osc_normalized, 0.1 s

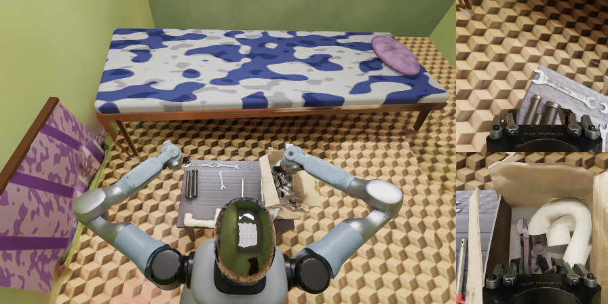R 529 -235 144, 24 4 -97, 1 -100 -4, 45. L 568 289 151, 38 0 -93, 41 -89 17, 59. Camera -116 40 1278, 57 0 -82, 2 -100 1

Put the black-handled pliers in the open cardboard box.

[-0.010, -0.007, 0.053, -0.011, -0.019, -0.002, 0.12, 0.000, 0.000, 0.000, 0.000, 0.000, 0.000, -0.16]
